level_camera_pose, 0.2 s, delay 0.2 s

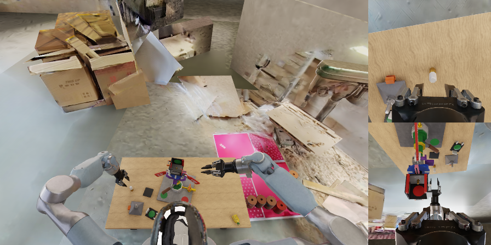R 121 896 476, -85 50 14, -18 -2 -98, 22. L -360 1219 543, 26 97 -4, 17 -1 98, 42. Camera 1676, 2 74 68, 100 -2 0
R530724369415550514482498402022 L410805386526597496517499598042

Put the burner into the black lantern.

R530724369415550515482498402022 L412812385525597496517500598042
